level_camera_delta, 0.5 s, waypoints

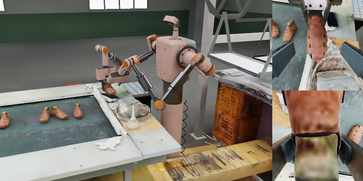R -226 661 1868, 0 100 0, -86 -1 -52, 51. L -160 605 1767, -35 71 62, 86 -1 50, 78. Camera 827, 0 34 94, 100 0 0

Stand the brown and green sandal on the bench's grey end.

R506498494500500500459 L501501500499500500500
